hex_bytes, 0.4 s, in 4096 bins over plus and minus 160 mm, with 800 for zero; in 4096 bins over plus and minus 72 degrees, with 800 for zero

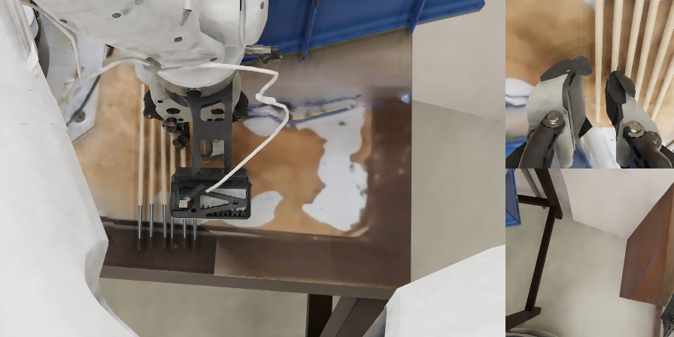R 466 547 442, -8 57 82, 99 -1 10, 120. L -9 824 392, 1 100 0, -100 1 -3, 11. Camera 845, 5 92 40, 100 -6 0

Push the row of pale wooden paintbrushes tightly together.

80080080080080080000085C8827B57FF8017F67A8
